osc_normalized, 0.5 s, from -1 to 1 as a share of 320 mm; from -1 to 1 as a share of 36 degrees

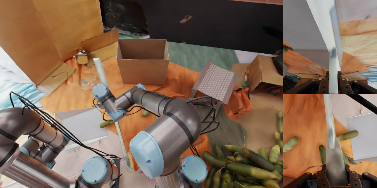R 399 209 270, 27 2 -96, -16 99 -2, 41. L 304 609 170, 78 -2 -63, -11 98 -17, 19. Camera -105 2 1239, 51 1 -86, -1 -100 -2

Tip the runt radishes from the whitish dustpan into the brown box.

[0.037, 0.080, 0.001, -0.001, 0.002, -0.003, 1.00, 0.000, 0.000, 0.000, 0.000, 0.000, 0.000, 0.99]
